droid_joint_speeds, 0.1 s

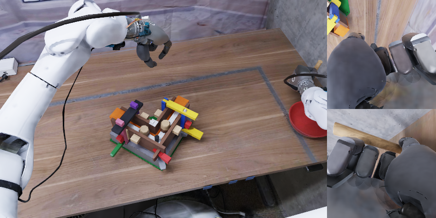R joints -49 -56 -17 -73 -109 3 14, 603 -653 62, 28 -88 -39, -96 -28 -6, 13, tips -28 -146 245, -28 -169 247, -8 -135 151, 11 -139 143, 32 -146 135. L joints -7 33 52 -91 29 -18 -57, 608 -19 312, 6 -4 -100, 73 -68 7, 22, tips -21 151 239, -20 179 239, 0 141 147, 18 144 139, 35 150 128. Camera 48 86 883, 55 -12 -83, -21 -98 0

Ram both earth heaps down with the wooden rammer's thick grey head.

[-0.15, -0.24, 0.18, -0.34, 0.15, 0.15, 0.13, 1.00, 0.000, 0.000, 0.000, 0.000, 0.000, 0.000, 0.000, 0.000, 0.000, 0.000, 0.000, 0.000, 0.000, 0.000, 0.000, 0.00, 0.00, 0.00, 0.00, 0.00, 0.00, 0.00, 0.74, 0.000, 0.000, 0.000, 0.000, 0.000, 0.000, 0.000, 0.000, 0.000, 0.000, 0.000, 0.000, 0.000, 0.000, 0.000]
